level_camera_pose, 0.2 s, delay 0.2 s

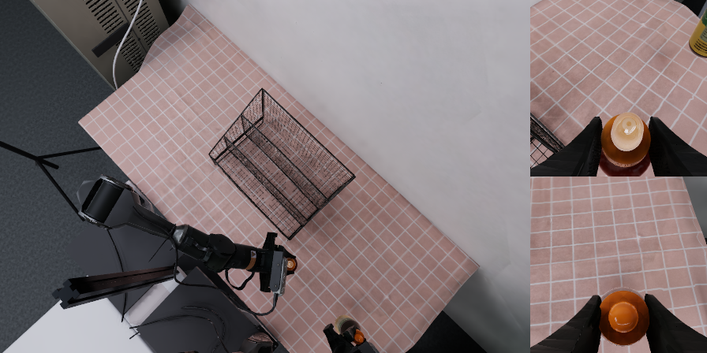R 218 850 -192, 50 79 35, 60 -2 -80, 30. L 62 883 -25, 75 65 -12, -13 -2 -99, 31. Camera 1066, 0 97 23, 100 0 0
R555712202550579535560498420030 L516721244575565488487498401031

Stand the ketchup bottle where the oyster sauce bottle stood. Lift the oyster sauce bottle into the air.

R554713203548580537560501420016 L526723249575566504506500400017
